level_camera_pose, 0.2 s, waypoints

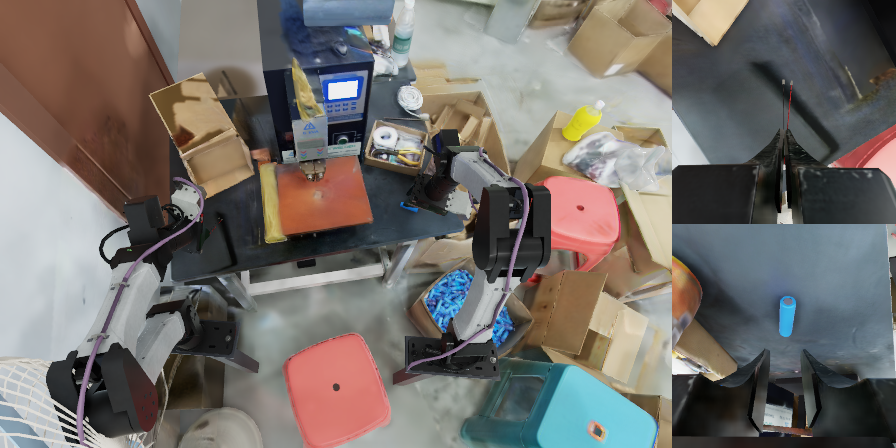R 211 826 498, -11 98 14, -36 9 -93, 30. L -312 797 382, 27 66 71, 94 -2 -34, 1. Camera 861, 1 89 46, 100 -1 0
R553706375489598514464509407030 L422699346527566571594498466001

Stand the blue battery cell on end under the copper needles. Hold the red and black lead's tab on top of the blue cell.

R554709375488599511463506408030 L422699346527566570594497466000
